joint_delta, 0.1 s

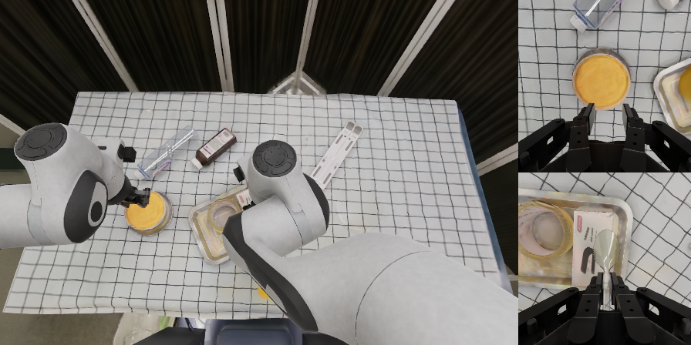R joints 30 5 -1 -141 -1 148 -49, 427 -18 135, 3 0 -100, 55 -84 1, 8. L joints -6 -11 15 -152 5 141 -41, 410 314 175, 0 0 -100, 3 -100 0, 34. Camera 235 3 863, 37 0 -93, 4 -100 1

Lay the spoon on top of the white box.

R514575506565511496551492 L500500500500500500500501
